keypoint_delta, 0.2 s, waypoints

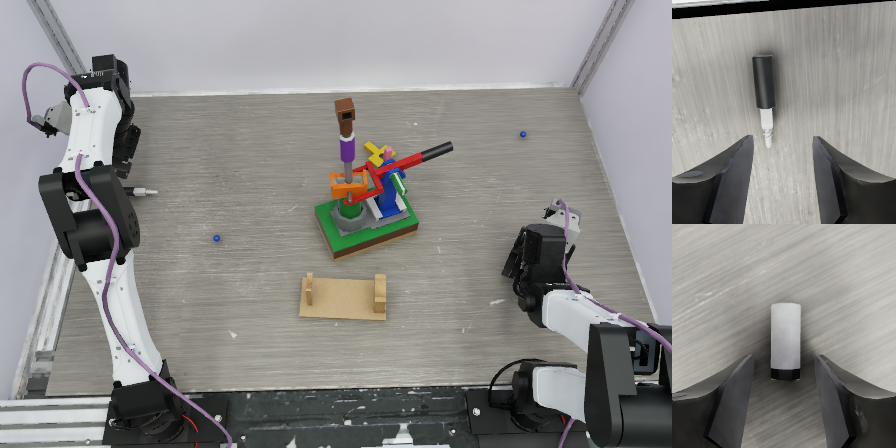R 369 939 460, 34 63 70, 90 0 -43, 45. L -438 863 653, -48 87 11, 8 -8 99, 43. Camera 959, -1 86 51, 100 1 0

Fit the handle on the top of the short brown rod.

R499501500498499502506499497 L484528496503508487507500477
